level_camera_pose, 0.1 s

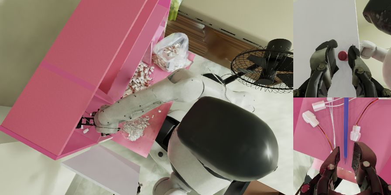R -256 815 30, -48 88 4, 7 0 100, 22. L -68 673 -232, 9 -83 54, 99 3 -11, 17. Camera 1233, 0 99 17, 100 0 0
R436704258452588504507500600022 L483668192509417554599503489017

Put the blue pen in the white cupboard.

R436699258452587503507500600022 L483668192509417554599503489016
